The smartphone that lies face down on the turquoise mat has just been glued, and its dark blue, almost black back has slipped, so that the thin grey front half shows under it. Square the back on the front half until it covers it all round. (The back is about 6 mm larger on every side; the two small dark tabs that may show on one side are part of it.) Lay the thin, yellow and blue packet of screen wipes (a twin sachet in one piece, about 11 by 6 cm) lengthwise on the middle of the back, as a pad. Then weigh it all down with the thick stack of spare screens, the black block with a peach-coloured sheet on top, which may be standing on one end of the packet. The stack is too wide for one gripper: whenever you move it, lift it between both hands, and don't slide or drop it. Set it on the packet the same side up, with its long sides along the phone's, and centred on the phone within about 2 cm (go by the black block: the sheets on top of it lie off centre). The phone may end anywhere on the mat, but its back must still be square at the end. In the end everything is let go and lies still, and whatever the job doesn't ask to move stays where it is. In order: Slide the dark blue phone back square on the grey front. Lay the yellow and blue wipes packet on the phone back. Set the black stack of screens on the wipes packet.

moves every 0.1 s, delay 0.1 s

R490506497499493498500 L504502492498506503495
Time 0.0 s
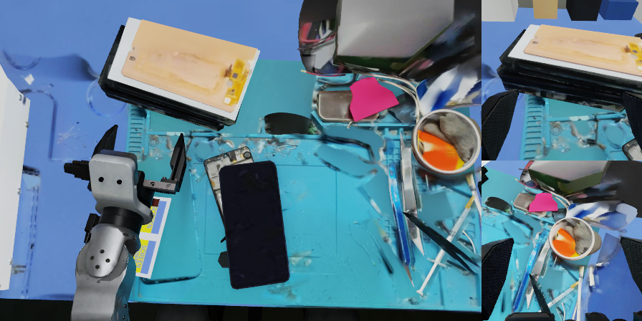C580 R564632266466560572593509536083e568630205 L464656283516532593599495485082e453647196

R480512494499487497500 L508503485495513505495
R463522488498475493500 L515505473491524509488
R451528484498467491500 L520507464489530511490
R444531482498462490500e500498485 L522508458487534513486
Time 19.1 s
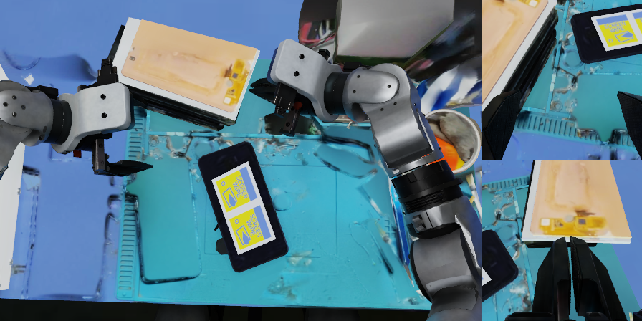C580 R496658297419553524530504595002e546629242 L462655282567574508516497401076e424605237

L468491531494461485506
L470492531494461485506
L478495540493461485500
L486498546493461485500
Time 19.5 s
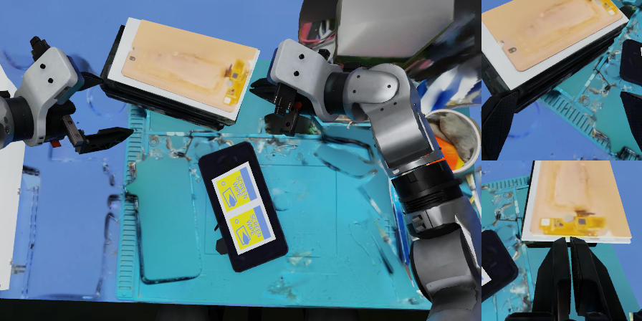C580 R496658297419553524530504595002e546629242 L453654293568565534557483420081e423607236

L492499543494467488500
L492498536496473491500
L494497521498485495500
L494497510500493498500
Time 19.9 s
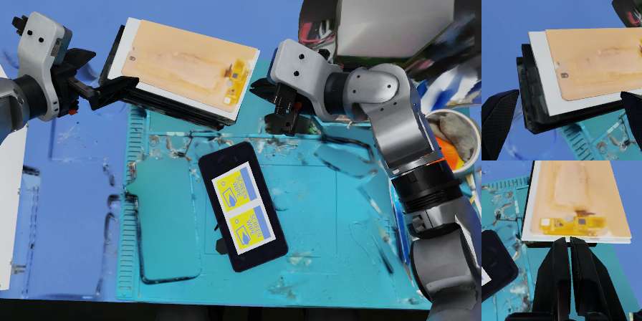C580 R496658297419553524530504595002e546629242 L452655306560561552579469447082e427610240

L495496504
L498496503
L499496503
L499496503
L499496503
L499496502
L499496502
L499496503
L498496502
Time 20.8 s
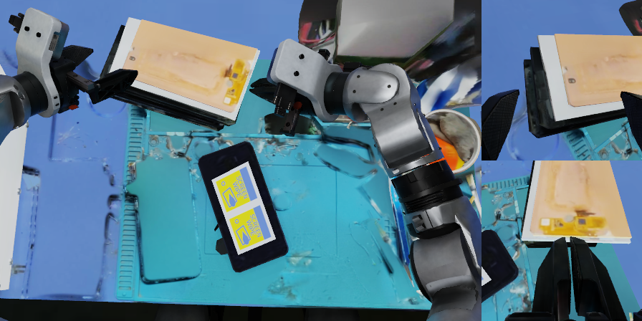C580 R496658297419553524530504595002e546629242 L451655307558560554580468450082e428611241

L497496502
L498496502
L498496502
L498496502
L497496502
L497496502
L497496502
L497496502
L497496502
L497496502
L498496502
L498496502
L498497502
L498498502
L498498502
R499511500 L501502504
R497521499 L505507507
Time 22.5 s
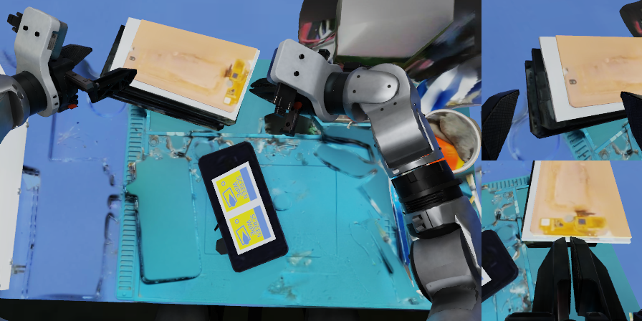C580 R496659297419553524530504595002e545630242 L451655308558560555581468450082e428611241

R495526500 L507512506
R494526500 L505515502
R493518501 L505512499
R492510502 L506508497
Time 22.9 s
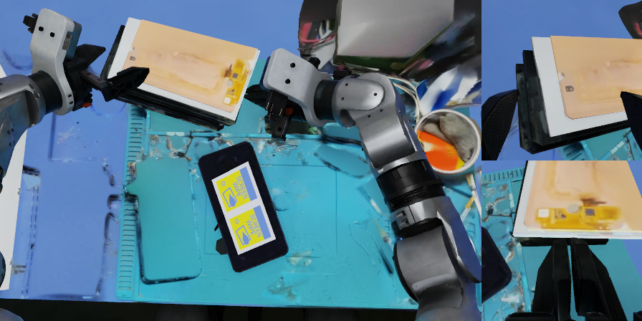C580 R493666297418552524531504595002e542631243 L454658309559559555580466450082e430613242

R490503501 L514503496500502500500
R487499499501498500500 L520500496500504497500
R482495497502496501500 L528499495499507494500
R478492496503495503500 L537498493499510492500
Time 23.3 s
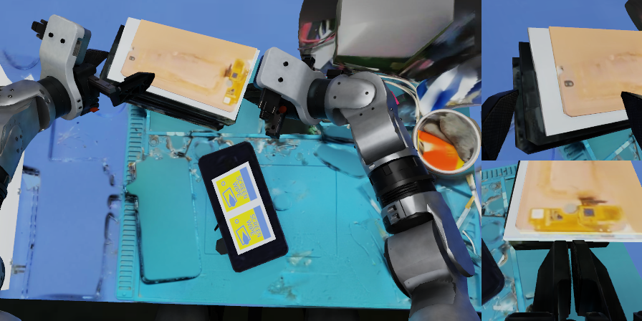C580 R492667299419554525532504595001e540630244 L455660308557561556581469451082e430614242

R475489496504494504505 L539496492499510491500
R473486496504494505505 L542494493500511490500
R473483497505494506505 L541489493500512489500
R473478497505494506500 L541484494501512488500
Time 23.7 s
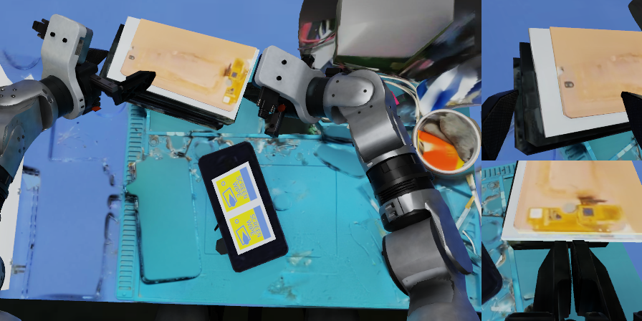C580 R492667299420554525532504595002e539630245 L455661309555561557583471452083e429614242

R474473496505494506500 L540478494501512488500
R474468496505494506500 L540472494501512488500
R475464496506493507500 L541469494502513488500
R476464495505493507500 L542468494502513488500
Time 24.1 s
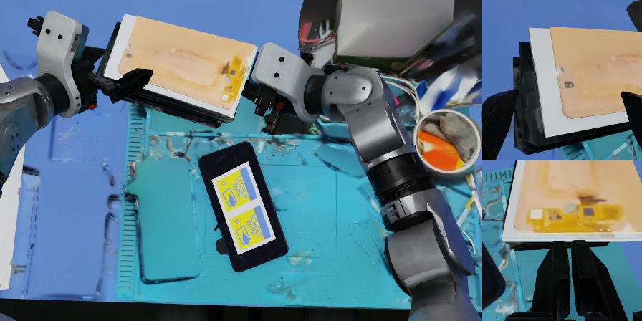C580 R491665299421555525532504595002e540629244 L455658309555561557583470452083e429612241

R476469495505493507500 L542475494501513489500
R476474495505493507500 L541481494501512489500
R476477495505493508500 L541485494501512488500
R476477495505493508500 L541486494501512488500
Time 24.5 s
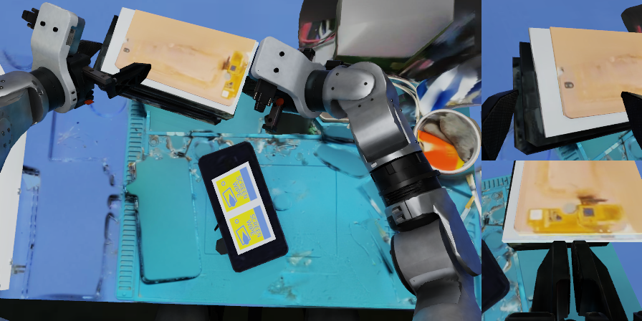C580 R492662299421556525533504594002e541629244 L455654309554562557583471452083e428610241

R476477495505493508500 L540486494501512488500
R475478495505493508500 L540486494501513488500
R475478495505493508500 L540486494502513488500
R475478495505493508500 L540486494502513489500
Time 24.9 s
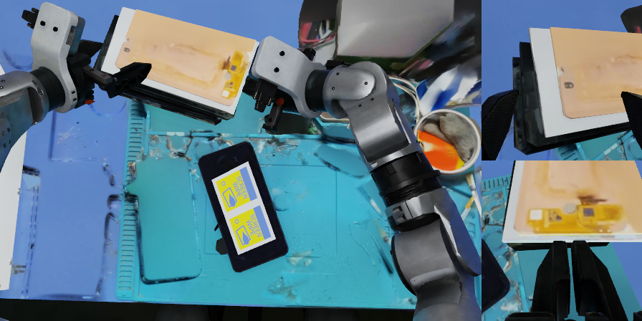C580 R492662299421556525533504594002e542629244 L455654309555561557583470453083e428610241

R479476487506494508500 L543485488501516489500
R483475479506495508500 L545484483501520489500
R488472469506497508500 L549484475501525490500
R491470465507498509500 L549485469500528491500
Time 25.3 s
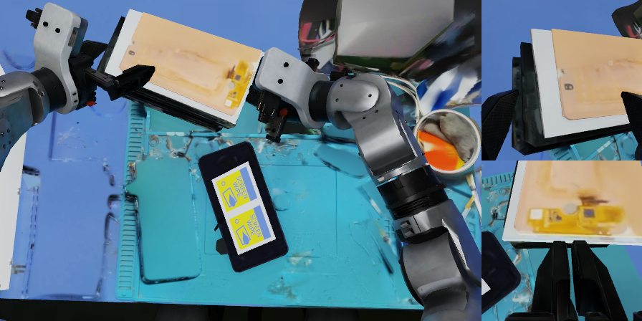C580 R493662295422556526534505594002e545632240 L457653307559560554579469448083e427610241

R494469459508499509500 L551487463500531492500
R496469457509501509500 L550488460499533492500
R498470454510502508500 L551490455499535493500
R499470454510503508500 L550492452498536493500
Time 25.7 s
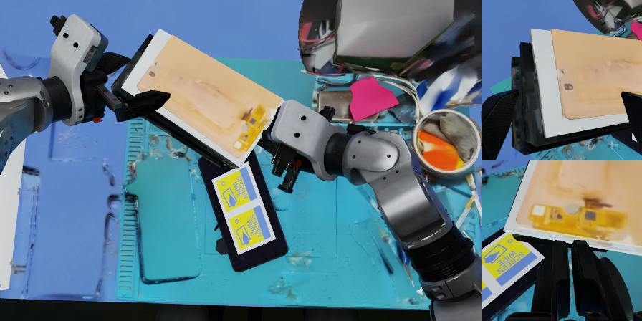C580 R497661279422555530539506592002e553637226 L465651299570560538565468431083e426608240

R500472455511504507500 L550493449497536493500
R501474458512505507500 L548495448497536494500
R501476462512505506500 L546496447496535494500
R501477466513505506500 L544497447496534494500
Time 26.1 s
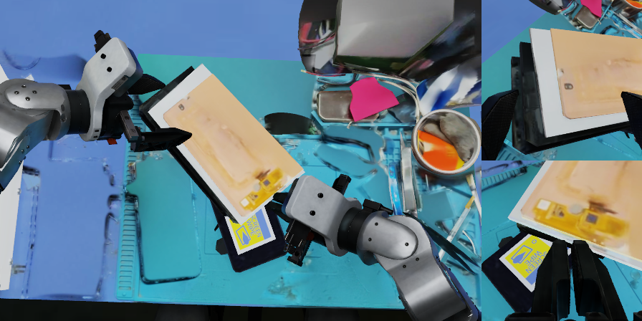C580 R500660257423554535545507589002e558638204 L475650286579560513538468413083e426607240

R500478473514505505500 L541498449495532494500
R499480477514505505500 L538498451495531495500
R497481485514504505500 L532499455495527495500
R495481490513503506500 L528499458494524494500e507511505
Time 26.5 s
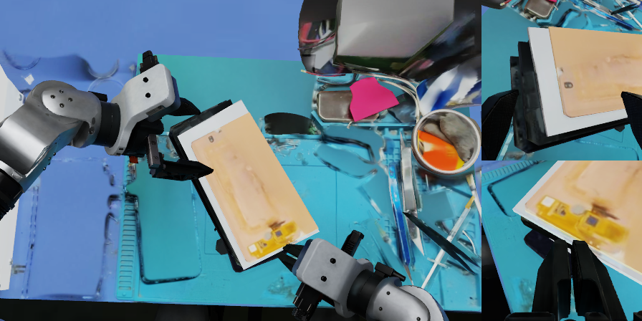C580 R503660245425553540550505587002e560633189 L483651278580560496520468407083e427608241

R493480500512502506500 L522498465494519494500
R493479506511502506500 L518496470493515494500
R493480511511502505500 L516494473493513494500
R494481511510502505500 L516495473492513494500
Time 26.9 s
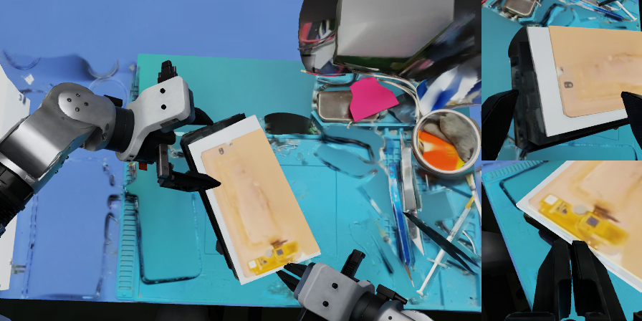C580 R503660241425552541550503587001e560629183 L485652275579561491513469406083e428609242

R494481511510502505500 L516495473493513494500
R494481511510502505500 L516495473493513494500
R494481511510502505500 L516495473493513493500
R494482511510503505500 L516495473492513493500
R493483509509503507500 L517498471491515496500
